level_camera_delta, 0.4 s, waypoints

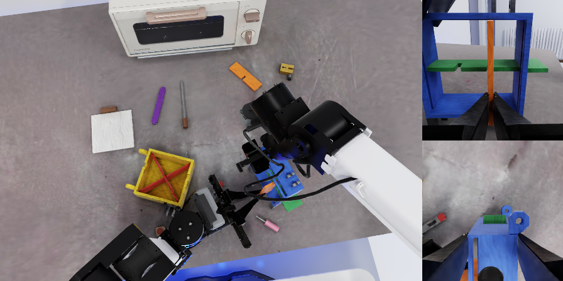R 114 619 207, -11 97 23, 89 -1 46, 46. L 104 695 128, 89 0 46, 46 0 -89, 5. Camera 764, 0 94 34, 100 0 0

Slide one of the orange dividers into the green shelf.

R500500500500500500487 L507500504500500500495
